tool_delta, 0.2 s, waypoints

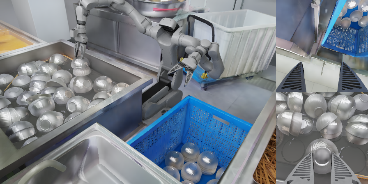R -461 677 1486, -17 95 -25, -85 -1 53, 60. L 246 668 1117, -63 38 -68, 78 29 -56, 119. Camera 1484, 0 56 83, 100 0 0

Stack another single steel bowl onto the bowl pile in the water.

R489501532501500500485 L500500500500500500499
